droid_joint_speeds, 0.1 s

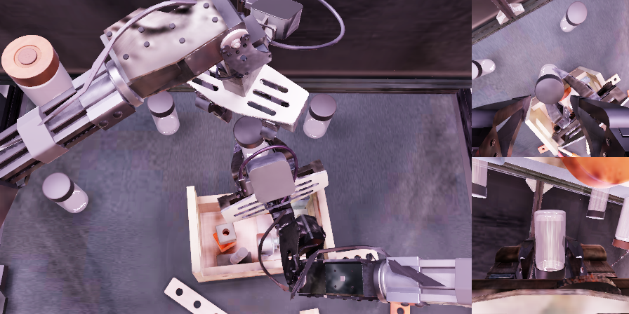R joints -7 23 20 82 -64 -56, 256 -18 149, 93 30 -21, -33 93 -15, 35. L joints 28 35 -49 1 94 -36, 250 -9 219, 9 -14 -99, -47 -88 9, 52. Camera -6 5 752, 36 0 -93, 0 -100 0

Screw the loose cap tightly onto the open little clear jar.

[0.00, 0.00, 0.00, 0.00, -0.01, 0.00, 1.00, -0.01, -0.03, -0.13, 0.01, 0.14, 0.06, 0.00]
